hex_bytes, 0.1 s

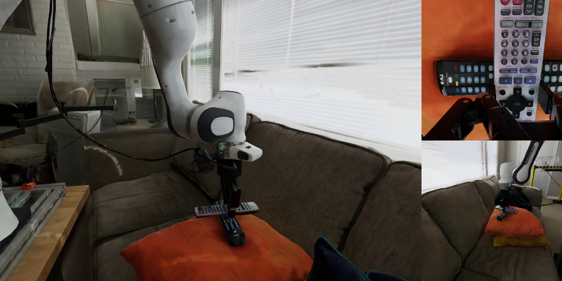R 62 384 595, 2 100 -6, -18 7 98, 50. Camera 622, 0 27 96, 100 -2 0

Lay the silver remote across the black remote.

805800825800800800E03
